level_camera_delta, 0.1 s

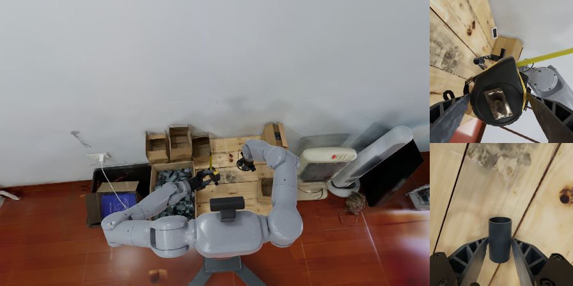R 193 1424 582, -2 100 -1, -46 0 89, 27. L -21 1261 457, 83 30 47, 14 -93 35, 72. Camera 1461, -1 88 47, 100 1 0

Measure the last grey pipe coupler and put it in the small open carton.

R487474496499511510488 L500500500500500500486
